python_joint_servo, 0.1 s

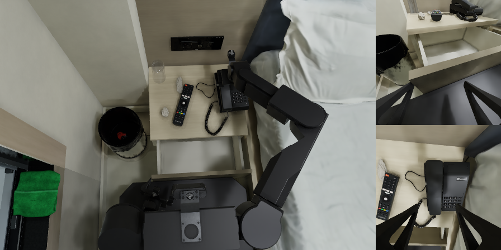R joints -99 34 109 -79 -109 -38 63, 573 -221 513, 19 1 -98, 8 -100 1, 76. L joints -48 -11 -19 127 -6 2 -14, 169 99 334, 85 -31 -42, -34 -94 1, 100. Camera 50 38 1548, 31 -6 -95, -6 -100 4
right.servo_j([-1.724, 0.587, 1.903, -1.377, -1.908, -0.659, 1.106])
right.gripper.move(0.076)
left.servo_j([-0.836, -0.190, -0.332, 2.222, -0.112, 0.033, -0.243])
left.gripper.move(0.100)

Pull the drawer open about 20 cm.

left.servo_j([-0.866, -0.215, -0.326, 2.331, -0.114, 0.033, -0.309])
left.gripper.move(0.098)
